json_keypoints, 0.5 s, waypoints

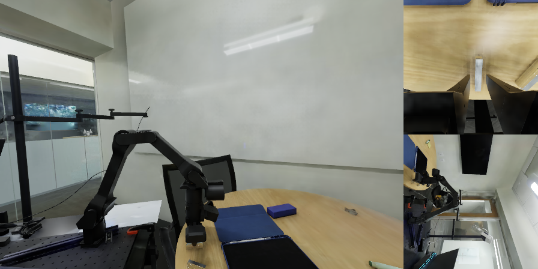R 338 41 29, -4 0 -100, 20 -98 0, 24. Camera 433 -491 436, -10 99 -7, 99 10 -4
{"arm": {"points": [341.9, 41.8, 148.7, 333.3, 62.7, 28.9, 342.1, 20.0, 28.7]}}

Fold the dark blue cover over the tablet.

{"arm": {"points": [359.3, 80.1, 188.3, 357.2, 96.0, 65.5, 370.5, 36.4, 73.0]}}
